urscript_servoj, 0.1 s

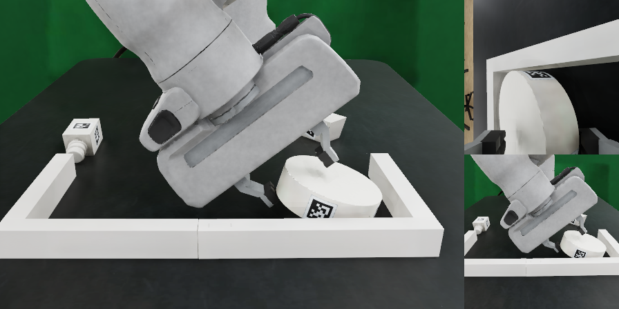R joints -18 43 13 -107 45 135 3, 605 21 45, 3 63 -78, -4 -78 -63, 55. Camera 1058 -64 261, -92 4 -39, 5 100 0
servoj([-0.3117, 0.7424, 0.2270, -1.8742, 0.7910, 2.3589, 0.0532])
rq_move(76)

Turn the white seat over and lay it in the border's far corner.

servoj([-0.3144, 0.7578, 0.2344, -1.8681, 0.8068, 2.3575, 0.0415])
rq_move(71)
